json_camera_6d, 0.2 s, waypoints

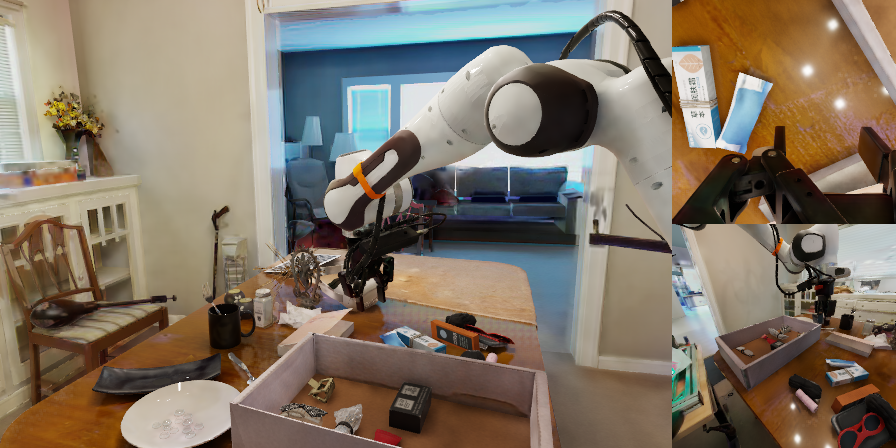R 81 180 1037, 14 95 27, -83 26 -49, 57. Camera 539, -1 -98 -19
{"arm": {"position": [0.081, 0.180, 1.037], "rotation": [0.537, 0.152, -0.830, -0.832, 0.260, -0.491], "gripper": 0.057}}

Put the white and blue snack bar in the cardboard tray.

{"arm": {"position": [0.102, 0.187, 1.080], "rotation": [0.388, 0.175, -0.905, -0.907, 0.249, -0.341], "gripper": 0.056}}
